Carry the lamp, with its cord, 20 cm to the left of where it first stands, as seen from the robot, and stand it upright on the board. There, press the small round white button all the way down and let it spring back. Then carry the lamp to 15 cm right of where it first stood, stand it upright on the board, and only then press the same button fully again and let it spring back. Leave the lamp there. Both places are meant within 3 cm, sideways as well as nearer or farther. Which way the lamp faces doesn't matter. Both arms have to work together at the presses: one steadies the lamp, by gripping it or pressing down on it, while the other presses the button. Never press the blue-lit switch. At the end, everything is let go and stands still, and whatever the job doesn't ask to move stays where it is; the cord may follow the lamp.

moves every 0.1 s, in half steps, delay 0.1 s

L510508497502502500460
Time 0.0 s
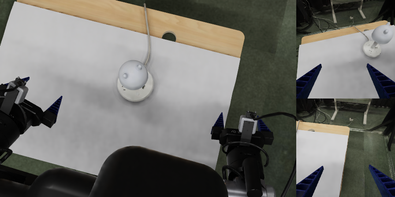C581 R565782284509560579600496491104e549711169 L428756298540558571587500451103e377676200

L520516496502504498460
L541534492504508496471
L557546488506510495490
L577564483505514493500
L591574481509516493500
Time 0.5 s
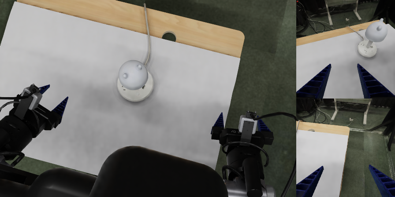C581 R565782284509560579600496491104e549711169 L440765296548553570583499443060e381685202

L596580479509516493500
L596580479507518493500
L596576499507516493500
L596574515506512495500
L583558530504508498500
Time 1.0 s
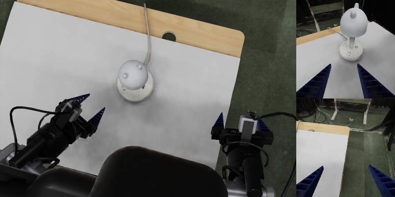C581 R565782284509560579600496491104e549711169 L465785294560545566574500433060e392702211

L566546540
L543528534
L526516524
L511508511
L506502503
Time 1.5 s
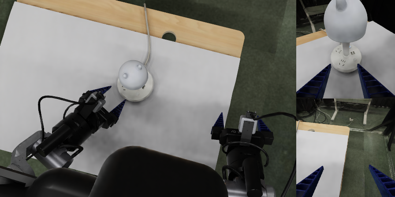C581 R565782284509560579600496491104e549711169 L475792301561544565573500432060e401712219

hold
hold
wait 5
L509500507500502500500
L517502514
L531502531
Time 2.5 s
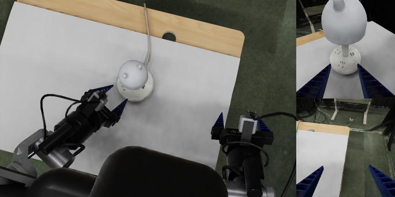C581 R565782284509560579600496491104e549711169 L477792303562544565572500431060e403713221

L542504540
L542500544
L536500541
L523500532
L514500523
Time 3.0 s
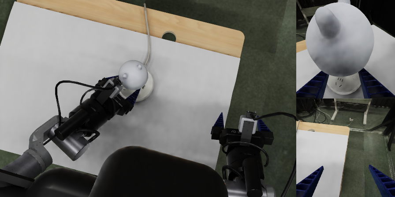C581 R565782284509560579600496491104e549711169 L487793312562544565572500431060e409717227

L503502510
L500500504
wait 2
L496500502
L496500502
hold
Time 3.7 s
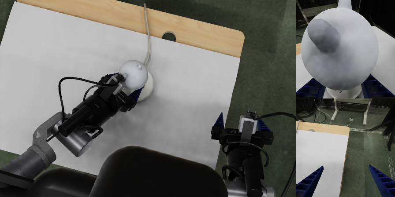C581 R565782284509560579600496491104e549711169 L488793313562544565572500431060e411717229

hold
hold
L500500500500502500460
L500500500500502500460
L502500500500500500460
L502500500500500498473
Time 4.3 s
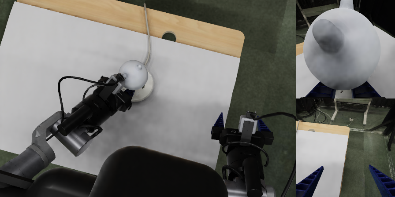C581 R565782284509560579600496491104e549711169 L488793313562544565572500431022e411717229

L500500500500500500479
L500500500500500500478
L500500500500500500478
R484496504502494502500 L496488500
R471494507504490502500 L494474501
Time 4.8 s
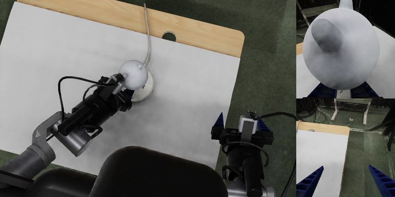C581 R564782284508560580600497492104e551711169 L487793313562545564572500430022e409716229

R437486516506478503500 L465458511502494498490
R410480523511470507500 L440450522502490498490
R386474529515462509500 L404468529502486500490
R372474530513456509500 L387480533504482498490
R368474531513454509500 L373492534502480500490
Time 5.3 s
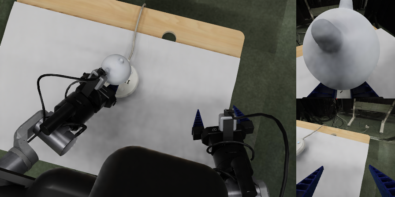C581 R539777290481552583598503521104e561710173 L469786317556544570578499438022e400712225

R366472531515454509500 L373496534502482500490
R366474529515454509500 L385502533502484500490
R368474529515454509500 L396512530502484502490
R370474529517452508500 L441526518502490500490
R370476529517452508500 L479534512
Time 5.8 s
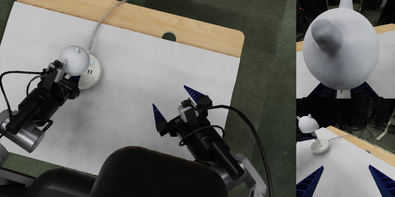C581 R504769298443536574580506560104e575709197 L441789324545544577586500450022e393707227

R372478528515454507500 L501526506
R372476526515454507500 L500516504
R384478523515458507500 L502504504
R402484522513464505500
R435494514508476501500
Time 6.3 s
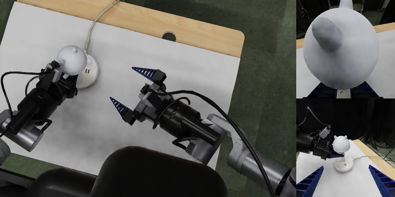C581 R472762304416522550552503585104e575704232 L441793324546543578586500450022e395709230

R459496510508484499500
R482500504502492500500
R494500503
hold
hold
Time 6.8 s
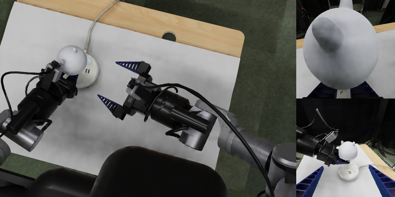C581 R467762306413521545546500589104e569701242 L441793325546543578586500450022e395709230

hold
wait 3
R489498507500502496460 L500502500498500502524
R475498514497502492460 L500502500498500502524
R445492529491504487460 L493498491502500500519
R424492545488506477460 L488496483
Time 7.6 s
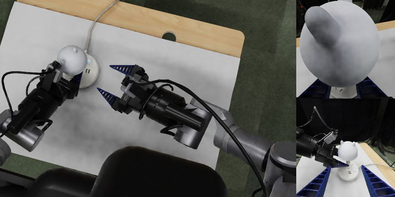C581 R462763309416529545548500588058e564700244 L442793323546544577586500449045e395709229

R409482553488506477460 L476508460
R409488557486508475460 L469510449
R444510542492506483475 L491526449494500503500
R474526525499502494493 L516536456491500507500
R501536512 L528528473492500505500
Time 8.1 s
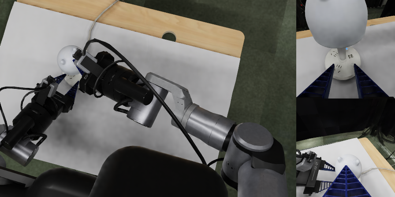C581 R444764319424546546552501586000e547699252 L440799311545548576586500449045e394708224

R502518504 L519518490494498503500
R504514500 L508506501
R504512498 L503496506
R506510497 L497494506
R506510497 L496496504
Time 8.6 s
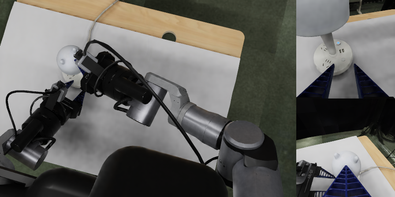C581 R444766320424545546551500586000e544698253 L442802309544550575586500450045e397710222

R506510497 L496496504
R506510497 L496496504
R506510497 L498498504
R506510497
R506508497
R506508497
R506508497
R506508497
R506508497
R506508497
R506508497
R506508497 L503506508500500500460
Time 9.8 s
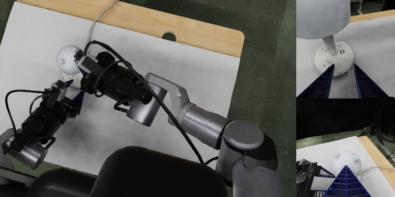C581 R444766320424545546551500586000e544698253 L442801310544550575586500450045e398710223

R506508497 L508510515500500500460
R506508499 L514518519500500498469
R506508499 L514522519500500498489
R506508499 L509520509
R506508499 L504516500
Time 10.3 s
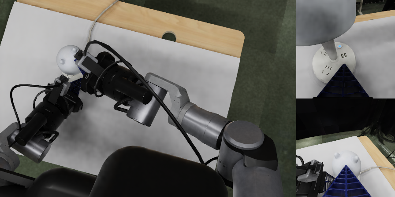C581 R444766320424545546551500586000e544698253 L444805315543549575587500450000e400712227

R506508499 L502514496
R506508499 L502512496
R506508499 L503512494
R506508499 L503512492
R506508499 L501508492
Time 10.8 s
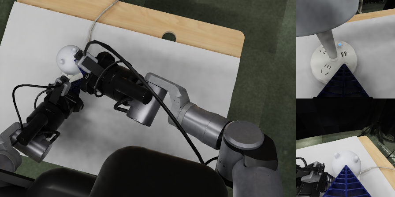C581 R444766320424545546551500586000e544698253 L444807315543549576587500450000e402713229

R506508499 L501506492
R506508499 L501506492
R506508499 L501506492
R506508499 L501506492
R506508499 L501506492
R506508499 L501506494
R506508499 L499506494
R506508499 L499506494
R506508499 L499506494
R506508499 L499506494
R506508499 L499506494
R506508499 L499506494
R506508499 L499506494
R506508499 L499506494
R506508499 L499494490498502502540
R506508499 L497484488498502502540
R506508499 L480460496502498498540
R506508499 L473438507508498495523
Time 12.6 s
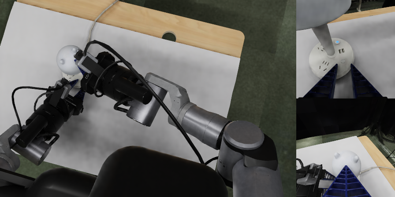C581 R444766320424545546551500586000e544699252 L443804312544550575586500449044e399711227

R502494500498502496500 L470442525510498495509
R500480502 L474450543509498493500
R531476483498512500500 L497464553508500495500
R565478464500520502500 L519478554
R595488443496528504500 L522486542
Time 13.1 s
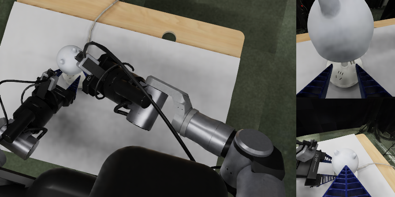C581 R452764316429549551558498582000e550705242 L439794321545545577586500449053e394708228

R604488436498530504500 L515490527
R597494438496528502500 L505494514
R585494448496526502500 L503494508
R559490468500518502500 L501496506
R538494478500510502500e520500460 L501494506
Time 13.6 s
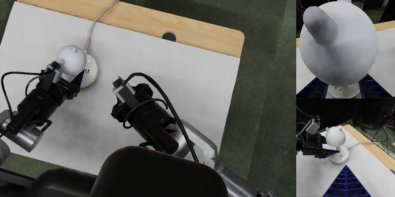C581 R475764301443551564574499567000e563716215 L441794324545545577586500449053e395709230

R518492494e513498487 L501494506
R504496500 L501494506
R498494502 L501496506
R498494502 L500496504
R498494502
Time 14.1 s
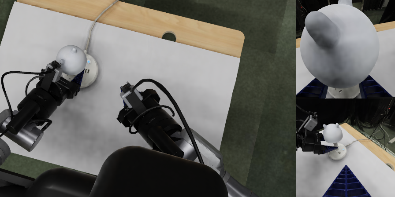C581 R477764300444551565576500565000e565716211 L441793324545544577586500450053e395709230

R498494502
R498494502
R500496502
hold
hold
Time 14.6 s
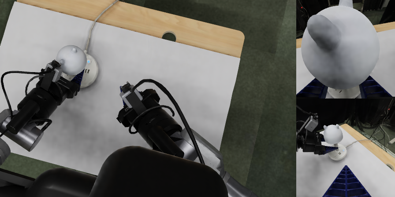C581 R477764300443550566576500565000e565716211 L441793324545544577586500450053e395709230

hold
L500500500500500500460
L500500500500500500460
L500500500500500500461
L500500500500500500479
L500500500500500500479
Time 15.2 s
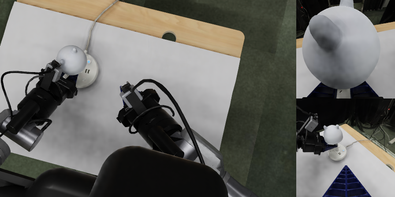C581 R477763300443550566576500565000e565716211 L441793324545544577586500450022e395708230

L500500500500500500479
R514502495 L502488500
R527504487 L506476499
R557512470 L534460495502506500490
R578514458 L561452490504510500490
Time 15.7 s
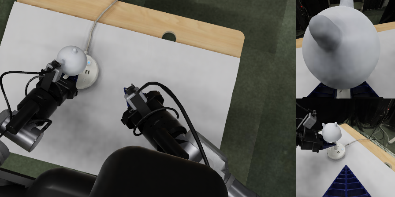C581 R483764297443549566576500565000e571713207 L444790323546546576586500449022e395709228

R601518448 L597464483504514498490
R611516441 L618480477502518498490
R618520436 L630490471502520498490
R618520436 L630490473502520498490
R619520438 L630492471502520498490
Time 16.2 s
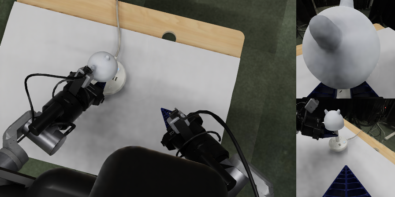C581 R512768282443549566575500566000e589700193 L472787316557545569577500436022e401712225

R621522438 L630490473502520498490
R623532442 L632492471500520498490
R621540444 L628492472502520498490
R567572491 L628494472502522498490
R512602537 L628496470502522500490
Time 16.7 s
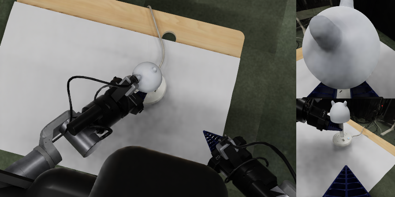C581 R539778271444550566576500565000e597690189 L504786308569545557564499423022e415718229

R460594566 L616504475502518500490
R451590571 L604512476500516498490
R451568559 L559526486502510500490
R466554545 L524534496
R479538530 L504532500
